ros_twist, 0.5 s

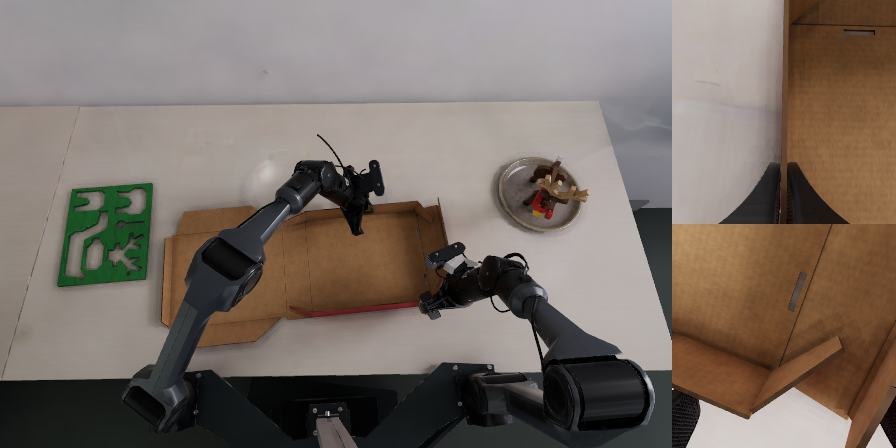R 193 -248 44, 3 21 -98, 41 -90 -18, 99. L 409 -96 37, 4 -52 -85, -100 -8 1, 3. Camera 7 -11 956, 37 -1 -93, -2 -100 0

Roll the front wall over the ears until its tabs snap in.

right_twist: {linear: {x: -0.001, y: 0.015, z: 0.007}, angular: {x: -0.10, y: -0.04, z: 0.00}}
right_gripper: {position: 0.099}
left_twist: {linear: {x: -0.002, y: 0.000, z: 0.000}, angular: {x: 0.01, y: 0.01, z: 0.01}}
left_gripper: {position: 0.000}
